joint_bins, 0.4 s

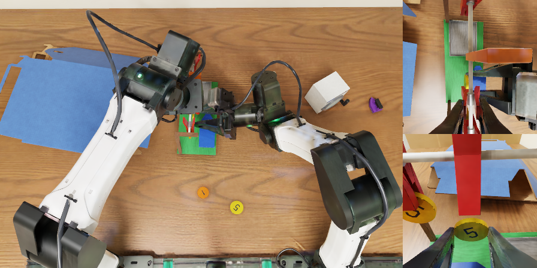R joints 21 114 57 21 -61 -31, 359 43 106, 5 96 -28, 100 -6 -3, 33. L joints -27 98 94 -62 2 -26, 360 66 206, 34 -20 -92, -4 -98 20, 16. Camera 53 36 883, 32 0 -95, 0 -100 0

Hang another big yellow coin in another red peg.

127 131 127 131 127 128 75 128 128 128 128 128 128 31
